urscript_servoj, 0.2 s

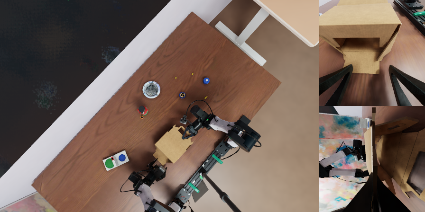R joints 3 94 26 6 -72 29, 239 -80 95, 10 96 -28, -2 -28 -96, 3. L joints 7 105 40 -36 56 107, 229 141 34, 0 -84 -55, -100 3 -4, 76. Camera 358 -5 1345, 10 -9 -99, -75 -66 -1
servoj([0.0598, 1.6414, 0.4610, 0.1000, -1.2649, 0.5052]) # right
rq_move(247) # right
servoj([0.1177, 1.8410, 0.6975, -0.6298, 0.9830, 1.8625]) # left
rq_move(50) # left

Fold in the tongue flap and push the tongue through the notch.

rq_move(255) # right
servoj([0.0415, 1.7608, 0.5790, -0.4885, 1.0039, 1.7066]) # left
rq_move(54) # left
